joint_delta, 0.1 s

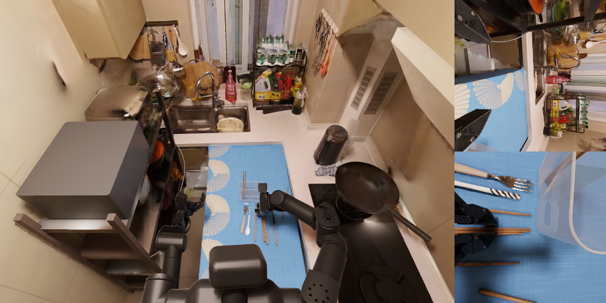R joints -73 -33 94 -72 -131 38 -50, 528 -163 18, 22 0 -98, 3 -100 1, 15. L joints -1 9 0 -119 8 43 -6, 584 220 190, 95 -15 -28, -15 -99 1, 108. Camera -106 -5 1306, 66 3 -75, 2 -100 -3

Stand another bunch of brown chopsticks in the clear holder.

R490442477382496450447485
